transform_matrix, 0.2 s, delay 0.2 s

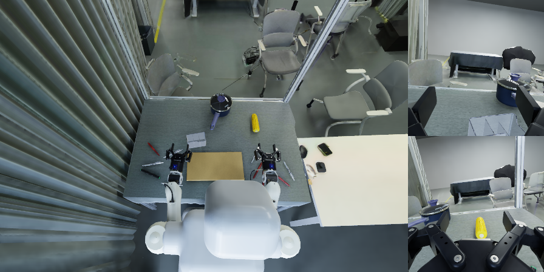R 509 -296 215, 100 -1 5, 0 -99 -12, 88. L 494 215 228, 99 -10 13, -11 -99 11, 88. Camera 2 47 1259, 47 3 -88, 3 -100 -2
right matrix: -0.050 -0.005 0.999 0.509 -0.120 -0.993 -0.011 -0.296 0.991 -0.121 0.049 0.215; gripper: 0.088
left matrix: -0.113 -0.110 0.987 0.494 0.120 -0.988 -0.097 0.215 0.986 0.107 0.125 0.228; gripper: 0.088

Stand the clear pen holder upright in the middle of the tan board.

left matrix: -0.018 -0.104 0.994 0.518 0.131 -0.986 -0.101 0.201 0.991 0.129 0.032 0.213
